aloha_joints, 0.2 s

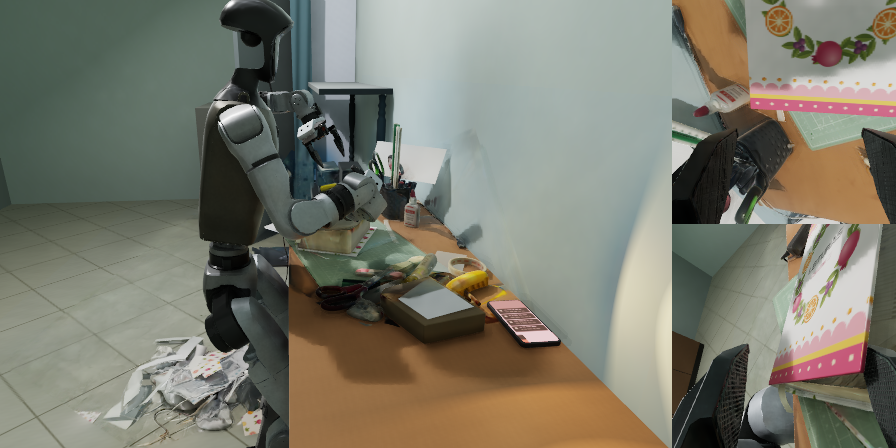R joints -36 -18 20 -4 33 68 62, 194 53 128, -25 92 -29, 72 -2 -69, 53. L joints 54 78 67 -33 -6 -13 -64, 194 244 202, 45 -22 -86, -80 32 -50, 62. Camera 82 -965 430, 10 94 -32, 99 -10 0
[0.944, 1.355, 1.172, -0.569, -0.111, -0.219, -1.119, 0.76, -0.622, -0.322, 0.357, -0.071, 0.568, 1.181, 1.079, 0.64]

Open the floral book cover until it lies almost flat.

[0.944, 1.355, 1.172, -0.569, -0.111, -0.219, -1.119, 0.78, -0.562, -0.317, 0.326, -0.221, 0.618, 1.175, 1.096, 0.64]
